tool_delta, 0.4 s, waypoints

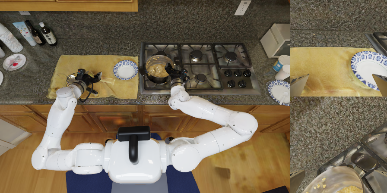R 197 860 705, 4 21 98, 82 56 -15, 85. L -322 891 677, 23 41 88, 97 -13 -19, 85. Camera 1075, 1 87 48, 100 -1 0

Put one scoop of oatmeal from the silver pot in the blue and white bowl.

R485461492502457474500
